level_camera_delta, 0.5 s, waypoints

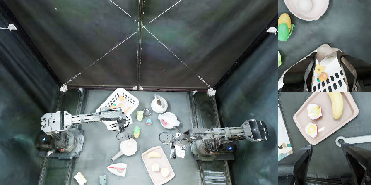R 228 1096 144, -34 89 -30, 16 36 92, 51. L -97 1093 293, -9 99 -9, -94 -11 -33, 35. Camera 1247, 2 89 45, 100 -3 0

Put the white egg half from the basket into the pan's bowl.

R500500500500500500501 L557544403514491501493
